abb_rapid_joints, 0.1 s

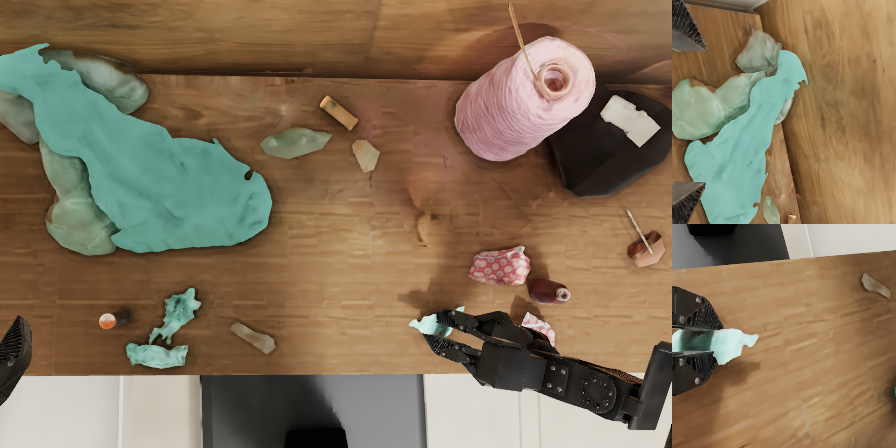R joints -63 -86 119 -134 -34 18 6, 205 -179 23, 14 55 -83, 96 -27 -1, 19. L joints 55 8 46 -160 23 47 -34, 270 341 208, 79 -20 -58, -26 -96 -4, 108. Camera 306 -3 708, 7 -4 -100, -1 -100 4
T_ROB_R: MoveAbsJ [-63.3,-85.6,118.6,-133.8,-33.8,18.0,6.3], vmax, fine, tool0;
T_ROB_R: g_MoveTo 18.8;
T_ROB_L: MoveAbsJ [55.4,8.4,46.4,-160.0,22.6,47.3,-34.2], vmax, fine, tool0;
T_ROB_L: g_MoveTo 108.0;

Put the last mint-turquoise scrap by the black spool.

T_ROB_R: MoveAbsJ [-65.3,-90.2,117.0,-139.1,-33.9,21.1,8.8], vmax, fine, tool0;
T_ROB_R: g_MoveTo 0.0;
